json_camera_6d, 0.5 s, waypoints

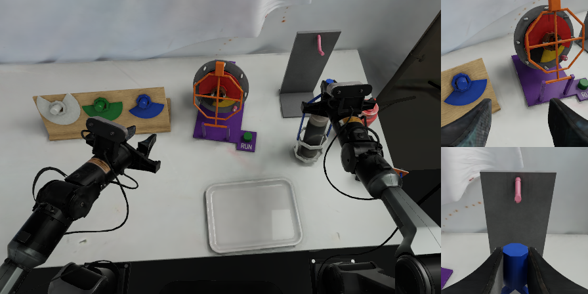R 266 -150 734, -6 -76 65, 100 -6 2, 18. L -176 -25 665, 35 -51 79, 91 36 -17, 45. Camera 871, -1 -42 -91
{"right": {"position": [0.266, -0.150, 0.734], "rotation": [-0.027, -0.648, -0.761, 0.998, -0.062, 0.017], "gripper": 0.018}, "left": {"position": [-0.176, -0.025, 0.665], "rotation": [0.201, -0.782, -0.590, 0.915, 0.365, -0.172], "gripper": 0.045}}

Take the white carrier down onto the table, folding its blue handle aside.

{"right": {"position": [0.269, -0.145, 0.744], "rotation": [-0.021, -0.670, -0.742, 0.998, -0.056, 0.022], "gripper": 0.003}, "left": {"position": [-0.176, -0.025, 0.665], "rotation": [0.201, -0.782, -0.589, 0.915, 0.365, -0.172], "gripper": 0.046}}
